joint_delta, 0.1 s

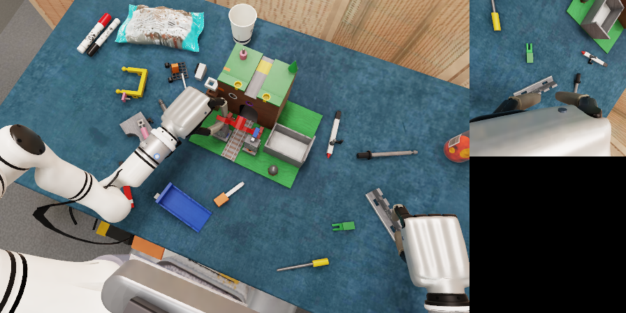R joints 25 -73 -28 -93 -89 104 -26, 292 -303 186, 32 19 -93, 79 48 38, 19, tips -4 75 124, -2 120 131, -9 86 77, -27 86 72, -46 90 69. L joints -38 -116 3 -60 -108 -87 184, 401 94 92, 35 -66 -66, 87 -4 50, 9, tips -2 78 132, 0 114 138, 10 86 85, 28 87 81, 46 93 78. Camera 132 -46 767, 28 11 -95, 39 -92 0

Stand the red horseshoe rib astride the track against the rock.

R500500500500500500500507t500500500i500499500 L502498501503501498499513t500500500i500500500
